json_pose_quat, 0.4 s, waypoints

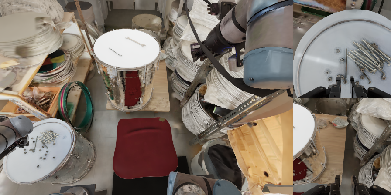R 444 -239 484, 50 0 -86, 0 -100 0, 24. L 276 602 79, 0 0 -100, 23 -97 0, 19. Camera 68 -1 771, 57 -7 -82, -7 -100 4
{"right": {"position": [0.444, -0.239, 0.484], "rotation": [0.002, 0.965, 0.000, 0.261], "gripper": 0.024}, "left": {"position": [0.276, 0.602, 0.079], "rotation": [0.002, -0.993, -0.118, -0.002], "gripper": 0.019}}

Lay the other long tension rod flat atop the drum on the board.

{"left": {"position": [0.290, 0.600, 0.016], "gripper": 0.011}}
